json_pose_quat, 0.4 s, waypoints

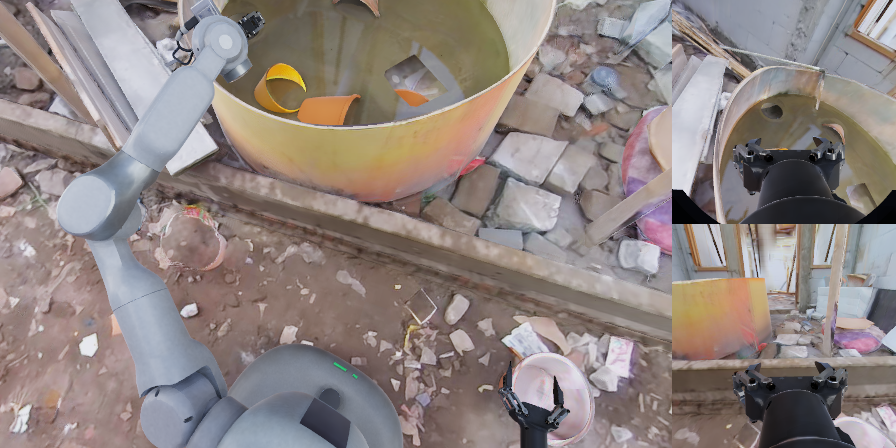R 419 -338 515, 93 25 -29, 26 -97 0, 97. L 700 654 728, 61 51 -61, 78 -51 36, 94. Camera 188 41 1411, 30 19 -94, 55 -84 0
{"right": {"position": [0.419, -0.338, 0.515], "rotation": [0.077, -0.794, -0.107, -0.593], "gripper": 0.097}, "left": {"position": [0.700, 0.654, 0.728], "rotation": [0.051, -0.749, -0.493, -0.440], "gripper": 0.094}}

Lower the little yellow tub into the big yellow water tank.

{"left": {"position": [0.642, 0.624, 0.777], "rotation": [0.002, -0.802, -0.421, -0.424], "gripper": 0.096}}
